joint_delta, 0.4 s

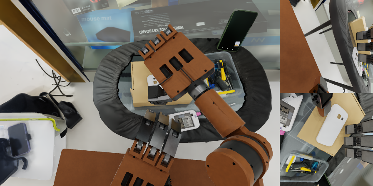R joints 109 -102 -106 -91 -152 -34 128, 508 -83 72, -6 -26 -96, -96 27 -2, 68, tips -130 -46 138, -169 -122 129, -146 -152 129, -123 -178 117. L joints -55 -115 -56 62 -165 -62 36, 278 -82 -21, 19 -8 -98, 90 40 14, 115, tips -132 41 142, -208 170 105, -184 202 105, -153 225 99. Camera 274 -41 565, 36 6 -93, 8 -100 -4

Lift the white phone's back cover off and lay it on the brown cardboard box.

R500500500500500500501499t500500500i500500500m500500500r500500500 L496500499506498513499499t500500500i500500500r500500500
